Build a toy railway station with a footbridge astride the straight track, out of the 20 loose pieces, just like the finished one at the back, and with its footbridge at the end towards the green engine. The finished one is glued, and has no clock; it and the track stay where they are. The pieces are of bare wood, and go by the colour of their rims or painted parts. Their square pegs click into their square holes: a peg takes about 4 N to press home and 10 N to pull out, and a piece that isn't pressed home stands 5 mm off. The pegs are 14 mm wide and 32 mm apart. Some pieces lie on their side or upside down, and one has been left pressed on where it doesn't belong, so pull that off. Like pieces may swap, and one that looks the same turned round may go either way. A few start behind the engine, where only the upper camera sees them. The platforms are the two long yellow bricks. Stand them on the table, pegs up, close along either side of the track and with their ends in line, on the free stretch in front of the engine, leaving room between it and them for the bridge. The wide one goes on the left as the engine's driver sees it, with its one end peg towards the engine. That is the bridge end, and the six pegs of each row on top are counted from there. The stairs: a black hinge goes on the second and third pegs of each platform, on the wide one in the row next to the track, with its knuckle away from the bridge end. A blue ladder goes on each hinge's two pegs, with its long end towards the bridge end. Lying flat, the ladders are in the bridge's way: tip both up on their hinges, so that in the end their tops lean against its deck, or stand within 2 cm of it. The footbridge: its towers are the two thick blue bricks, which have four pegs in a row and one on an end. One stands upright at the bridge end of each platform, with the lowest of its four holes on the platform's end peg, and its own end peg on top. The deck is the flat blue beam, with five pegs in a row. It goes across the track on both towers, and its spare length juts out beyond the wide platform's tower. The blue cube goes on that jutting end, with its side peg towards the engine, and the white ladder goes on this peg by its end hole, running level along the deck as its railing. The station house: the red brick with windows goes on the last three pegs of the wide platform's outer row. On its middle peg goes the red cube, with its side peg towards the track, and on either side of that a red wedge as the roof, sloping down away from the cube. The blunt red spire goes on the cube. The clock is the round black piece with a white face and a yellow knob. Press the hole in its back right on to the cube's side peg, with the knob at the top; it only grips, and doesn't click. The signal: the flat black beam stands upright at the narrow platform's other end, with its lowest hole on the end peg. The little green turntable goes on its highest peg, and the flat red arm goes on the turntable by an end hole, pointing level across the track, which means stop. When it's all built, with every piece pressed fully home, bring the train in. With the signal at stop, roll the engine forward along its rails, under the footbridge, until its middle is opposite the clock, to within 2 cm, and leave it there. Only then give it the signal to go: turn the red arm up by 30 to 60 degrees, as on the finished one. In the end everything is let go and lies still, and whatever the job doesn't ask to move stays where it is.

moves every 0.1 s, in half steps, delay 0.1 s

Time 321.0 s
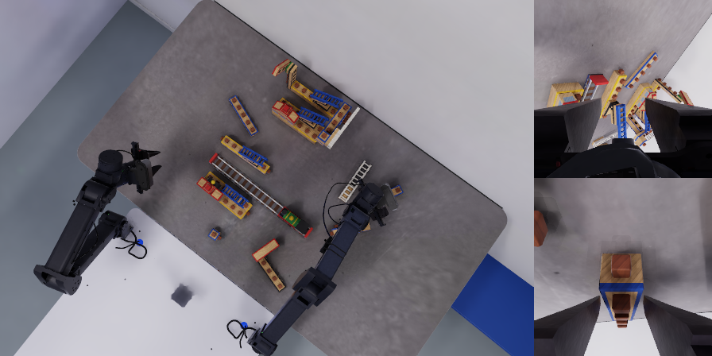C583 R597876280560576524462500593045 L412836310558566547503440580045

R502502499502500499460
R500502500500500500469
R499502498498500501470
R499502498498500501470
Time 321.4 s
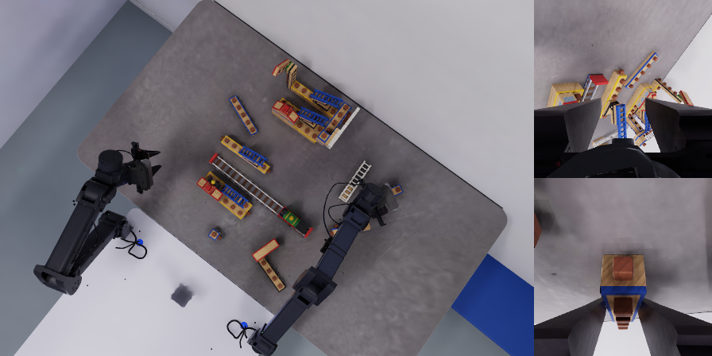C583 R597877280560576525462500593032 L412836310558566547503440580045

hold
hold
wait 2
R499480498
R500458500502502499490
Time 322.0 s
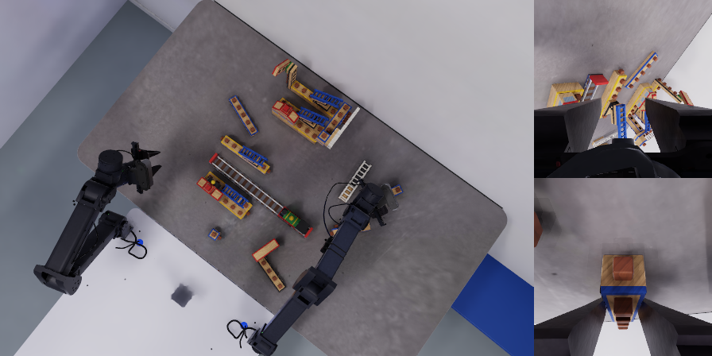C583 R597877280560576524462500593032 L412836310558566547503440580045

R499432488509512496490
R501410477516520491490
R499424454514526492490
R497456435506526495490
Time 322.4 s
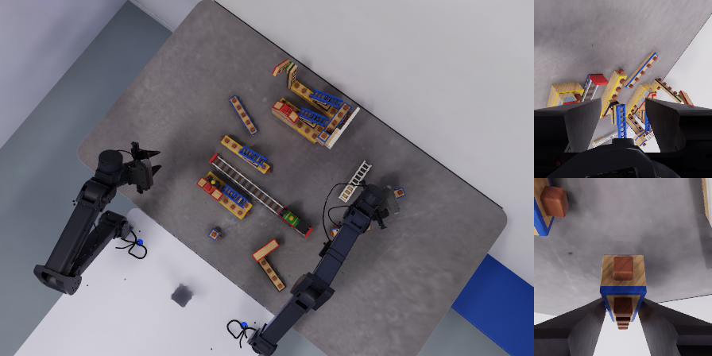C583 R596866277562575523468497595032 L412836310558566547503440580045

R496480426502522499490
R498486422500522500490
R498482425502522499490
R497484428503522498490
